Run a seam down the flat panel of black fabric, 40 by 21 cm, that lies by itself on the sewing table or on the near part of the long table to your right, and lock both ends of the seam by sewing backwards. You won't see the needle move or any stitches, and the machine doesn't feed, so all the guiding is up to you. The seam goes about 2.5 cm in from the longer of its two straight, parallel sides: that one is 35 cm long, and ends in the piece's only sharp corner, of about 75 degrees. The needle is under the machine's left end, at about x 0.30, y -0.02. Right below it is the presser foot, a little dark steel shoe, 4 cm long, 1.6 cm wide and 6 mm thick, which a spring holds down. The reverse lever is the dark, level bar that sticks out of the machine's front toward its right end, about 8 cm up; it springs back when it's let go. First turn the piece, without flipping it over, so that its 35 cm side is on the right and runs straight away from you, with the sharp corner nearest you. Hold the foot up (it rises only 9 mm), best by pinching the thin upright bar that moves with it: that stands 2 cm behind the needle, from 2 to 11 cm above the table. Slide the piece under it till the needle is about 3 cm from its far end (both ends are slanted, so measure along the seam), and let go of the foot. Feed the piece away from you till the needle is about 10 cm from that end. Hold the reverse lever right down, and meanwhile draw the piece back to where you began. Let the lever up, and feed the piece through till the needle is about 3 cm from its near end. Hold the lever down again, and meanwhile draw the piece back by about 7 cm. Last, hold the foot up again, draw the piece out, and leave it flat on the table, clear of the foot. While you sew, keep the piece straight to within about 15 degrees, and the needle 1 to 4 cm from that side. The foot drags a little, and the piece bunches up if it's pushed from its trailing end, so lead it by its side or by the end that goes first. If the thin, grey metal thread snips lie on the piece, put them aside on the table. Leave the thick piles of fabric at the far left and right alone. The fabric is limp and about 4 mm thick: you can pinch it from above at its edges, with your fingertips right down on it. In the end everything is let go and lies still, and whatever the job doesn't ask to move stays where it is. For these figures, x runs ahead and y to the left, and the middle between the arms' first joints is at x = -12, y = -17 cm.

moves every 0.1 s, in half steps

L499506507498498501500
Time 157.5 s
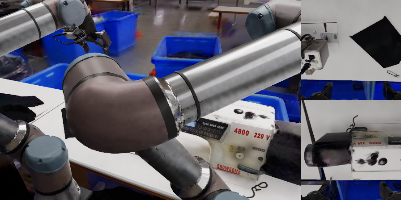C528 R602575419520589542410500543088 L451575490520589541409502541088

L497526528494492502500
L490558561489482505500
L477600597483470505500
L455646633475458509500
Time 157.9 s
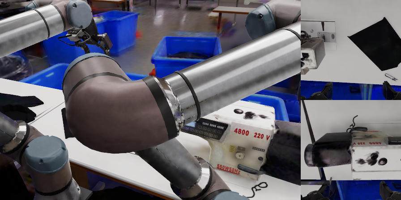C528 R602575419520589542410500543088 L450581496516591539406502535088

L424694657469448509500
L431664626475458507500
L400696631472452506500
L366728624469446503500
